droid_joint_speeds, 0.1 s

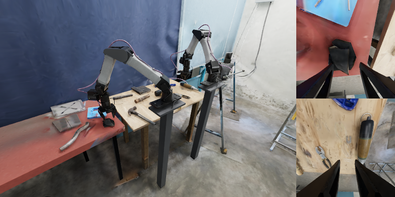R joints -18 128 65 -28 0 -21, 329 -346 120, -1 0 -100, 5 -100 0, 33. L joints 44 145 80 -27 0 48, 276 510 58, -3 -2 -100, -6 -100 2, 58. Camera -487 746 646, 69 -52 -50, -60 -80 0

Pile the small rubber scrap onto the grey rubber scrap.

[0.00, 0.00, 0.00, 0.00, 0.00, 0.00, 0.62, -0.22, -0.15, -0.30, 0.18, 0.00, -0.31, 0.34]
